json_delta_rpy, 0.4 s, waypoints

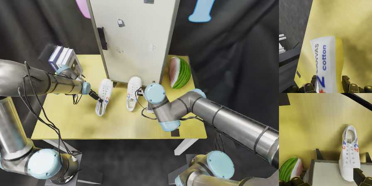R 364 -89 315, 52 -2 -85, 8 100 3, 88. L 432 242 123, -30 -68 -67, 65 36 -67, 51. Camera -97 -23 1053, 54 0 -84, 1 -100 1

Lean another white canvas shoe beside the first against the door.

{"right": {"position": {"x": -0.1, "y": -0.1, "z": -0.1}}, "left": {"position": {"x": 43.2, "y": -81.4, "z": 0.8}, "rotation": {"roll": -26.7, "pitch": -16.4, "yaw": -4.2}, "grip": 0.13}}
